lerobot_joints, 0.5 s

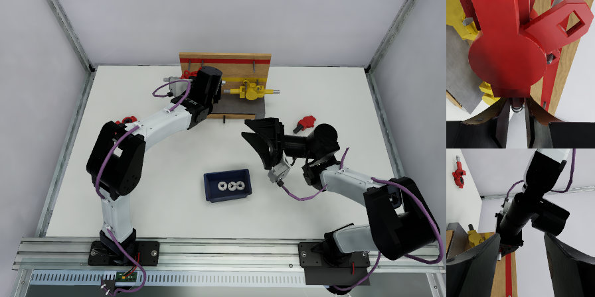R joints 22 78 29 62 -65 -77, 270 -46 257, 5 100 8, 2 -8 100, 55. L joints -33 110 83 -3 -30 -102, 505 42 187, 89 1 -45, 45 -7 89, 17. Camera -174 16 938, 50 0 -87, 1 -100 0
{"right_j1.pos": 21.9, "right_j2.pos": 78.5, "right_j3.pos": 28.7, "right_j4.pos": 61.8, "right_j5.pos": -64.7, "right_j6.pos": -77.4, "right_grip.pos": 60, "left_j1.pos": -33.1, "left_j2.pos": 110.2, "left_j3.pos": 82.7, "left_j4.pos": -3.0, "left_j5.pos": -29.8, "left_j6.pos": -102.4, "left_grip.pos": 19}

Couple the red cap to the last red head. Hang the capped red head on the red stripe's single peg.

{"right_j1.pos": 21.9, "right_j2.pos": 78.5, "right_j3.pos": 28.7, "right_j4.pos": 61.8, "right_j5.pos": -64.7, "right_j6.pos": -77.4, "right_grip.pos": 60, "left_j1.pos": -33.2, "left_j2.pos": 114.1, "left_j3.pos": 72.1, "left_j4.pos": 27.8, "left_j5.pos": -32.9, "left_j6.pos": -92.5, "left_grip.pos": 0}
